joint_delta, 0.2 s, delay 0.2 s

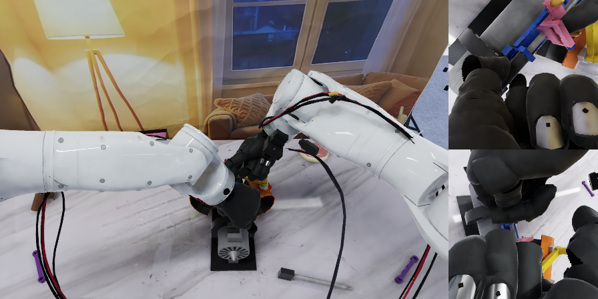R joints -20 -66 18 -60 18 41 67, 471 -33 220, -69 63 -36, -28 22 93, 68, tips -76 -91 192, -67 -178 208, -50 -116 104, -25 -109 113, -14 -106 108. L joints 3 -66 20 -91 62 -37 -5, 423 -30 156, 22 21 -95, 3 -98 -21, 12, tips -14 125 205, -5 134 200, -23 116 122, -2 109 119, 11 106 111. Camera 88 -19 703, 71 2 -70, 1 -100 -2

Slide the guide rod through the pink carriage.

R499500501500500500500502t500500500i500500500r500500500 L500499499505500497503518t494494503i497510507
